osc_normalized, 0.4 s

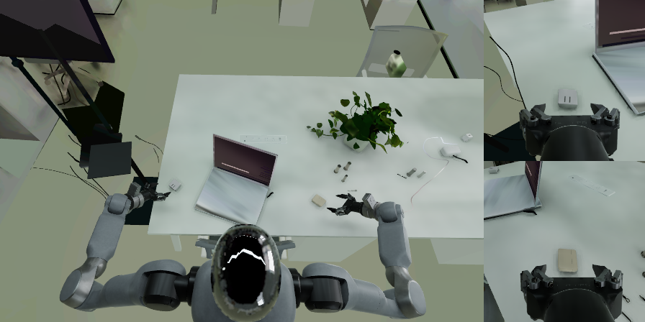R 451 -449 89, 46 55 -70, 76 -64 0, 86. L 513 412 85, 62 -40 -67, -55 -84 0, 87. Camera -95 12 1377, 52 0 -86, 2 -100 1

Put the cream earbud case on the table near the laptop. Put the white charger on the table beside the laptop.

[0.154, 0.193, -0.311, 0.008, 0.003, 0.042, -0.44, 0.210, -0.142, -0.307, 0.004, -0.012, -0.045, -0.47]
